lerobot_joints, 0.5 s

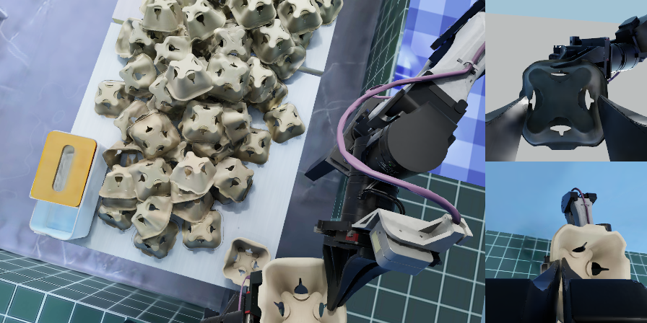R joints 81 69 85 -13 -31 -9, -21 69 467, -37 93 3, 92 35 17, 2. L joints -58 38 15 82 50 86, 3 105 426, -46 -69 55, 41 -72 -56, 73. Camera 125 58 919, 10 -14 -99, -82 -58 0
{"right_j1.pos": 80.7, "right_j2.pos": 69.3, "right_j3.pos": 84.6, "right_j4.pos": -13.5, "right_j5.pos": -30.8, "right_j6.pos": -9.0, "right_grip.pos": 2, "left_j1.pos": -57.6, "left_j2.pos": 38.4, "left_j3.pos": 15.5, "left_j4.pos": 81.6, "left_j5.pos": 49.7, "left_j6.pos": 86.4, "left_grip.pos": 84}

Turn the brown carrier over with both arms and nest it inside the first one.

{"right_j1.pos": 85.7, "right_j2.pos": 74.1, "right_j3.pos": 95.0, "right_j4.pos": -26.6, "right_j5.pos": -27.1, "right_j6.pos": -24.5, "right_grip.pos": 0, "left_j1.pos": -55.4, "left_j2.pos": 39.6, "left_j3.pos": 19.2, "left_j4.pos": 81.8, "left_j5.pos": 56.0, "left_j6.pos": 94.9, "left_grip.pos": 99}
